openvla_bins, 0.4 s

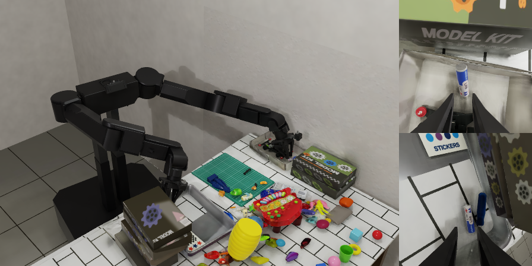R -118 271 1670, -19 98 8, -89 -13 -44, 25. L 411 103 1965, 36 91 20, -68 40 -62, 23. Base. Camera 1225, 0 -83 -56

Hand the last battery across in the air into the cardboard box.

123 153 128 128 125 126 67 122 117 118 134 123 133 62 128 128 128
